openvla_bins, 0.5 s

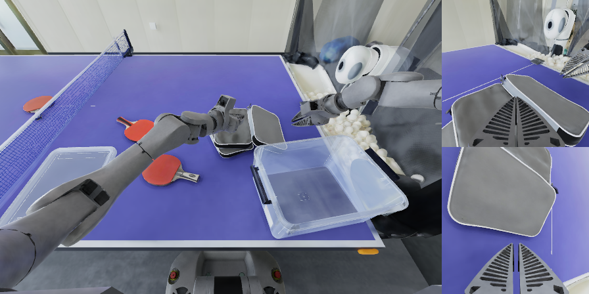R 345 -116 831, -27 16 95, -8 -99 14, 9. L 95 -132 793, 55 -22 81, 78 47 -41, 0. Base. Head 0 48. Camera 650, 0 -66 -75

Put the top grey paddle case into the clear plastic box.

123 157 169 127 130 126 21 140 143 162 129 127 128 0 128 128 128 128 128
